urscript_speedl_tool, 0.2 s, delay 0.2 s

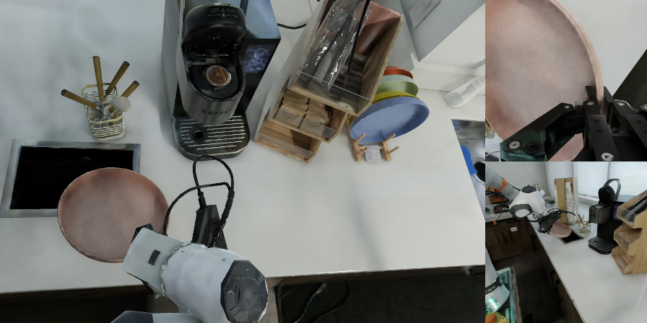R -25 725 100, -41 88 24, 32 38 -87, 11. Camera 864, 23 89 39, 97 -25 0

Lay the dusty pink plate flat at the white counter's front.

speedl(in_tool([-0.014, 0.036, 0.114, -0.02, 0.12, -0.27]), a=5)
rq_move(255)
